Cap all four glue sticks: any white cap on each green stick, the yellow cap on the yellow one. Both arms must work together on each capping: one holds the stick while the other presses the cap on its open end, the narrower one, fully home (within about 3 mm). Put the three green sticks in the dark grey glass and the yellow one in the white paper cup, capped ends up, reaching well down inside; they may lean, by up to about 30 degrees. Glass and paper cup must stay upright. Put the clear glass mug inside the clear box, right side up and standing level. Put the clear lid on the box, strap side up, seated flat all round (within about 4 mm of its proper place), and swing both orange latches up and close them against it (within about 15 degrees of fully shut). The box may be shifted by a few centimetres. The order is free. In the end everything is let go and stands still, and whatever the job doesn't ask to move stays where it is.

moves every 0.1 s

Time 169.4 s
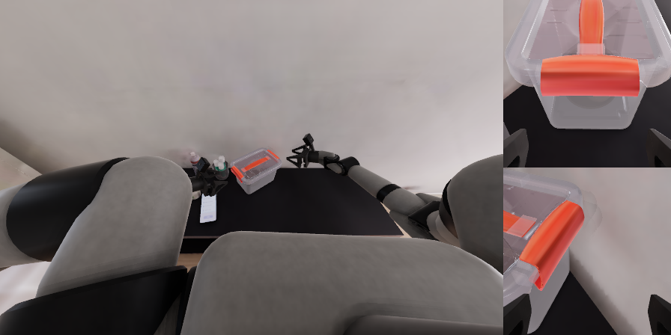C546 R550620388421535551555501584070e602574279 L470620350575535557560501420070e410546262

done
